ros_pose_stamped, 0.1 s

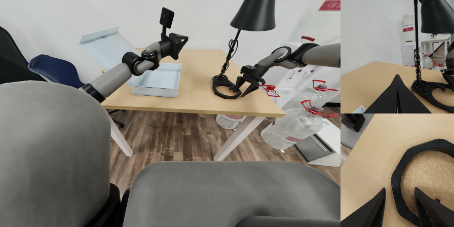R 492 -291 26, -23 45 -86, 89 46 0, 44. L 582 -9 233, 54 -82 18, -80 -57 -18, 0. Base. Camera 63 59 322, 69 0 -72, 0 -100 0
right_pose: {position: {x: 0.4920, y: -0.2906, z: 0.0257}, orientation: {x: -0.501, y: -0.824, z: -0.137, w: 0.225}}
right_gripper: {position: 0.0441}
left_pose: {position: {x: 0.5815, y: -0.0087, z: 0.2326}, orientation: {x: 0.535, y: -0.354, z: 0.705, w: 0.301}}
left_gripper: {position: 0.0000}
base: {forward: 0.0000, left: 0.0000, turn_left: 0.000}

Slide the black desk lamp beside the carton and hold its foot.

right_pose: {position: {x: 0.4917, y: -0.2912, z: 0.0185}, orientation: {x: -0.501, y: -0.824, z: -0.139, w: 0.224}}
right_gripper: {position: 0.0421}
left_pose: {position: {x: 0.5816, y: -0.0086, z: 0.2327}, orientation: {x: 0.536, y: -0.354, z: 0.705, w: 0.301}}
base: {forward: 0.0001, left: 0.0000, turn_left: 0.000}
